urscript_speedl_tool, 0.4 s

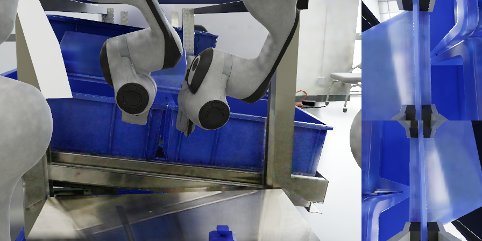R 10 201 1146, -22 -2 98, 17 -98 2, 6. L -106 184 1147, -2 5 100, -17 98 -5, 6. Camera 451, 0 24 97, 100 0 0

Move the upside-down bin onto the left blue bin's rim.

speedl(in_tool([0.107, 0.001, 0.016, 0.02, 0.14, 0.00]), a=5) # right
rq_move(255) # right
speedl(in_tool([-0.110, 0.000, -0.009, 0.01, -0.11, 0.00]), a=5) # left
rq_move(255) # left
